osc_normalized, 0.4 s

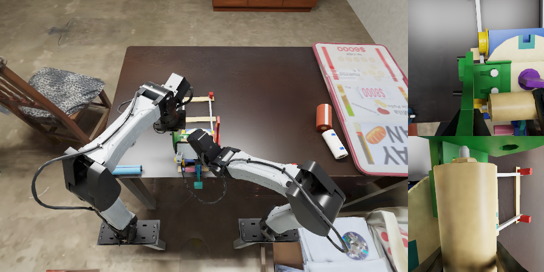R 298 4 121, 69 27 -67, 69 0 72, 36. L 323 92 198, 27 -1 -96, -4 -100 0, 8. Camera -98 -2 843, 51 -2 -86, -2 -100 2

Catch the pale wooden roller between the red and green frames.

[-0.007, 0.005, -0.006, 0.004, -0.007, 0.008, 1.00, 0.000, -0.018, 0.000, -0.003, 0.013, -0.001, 1.00]
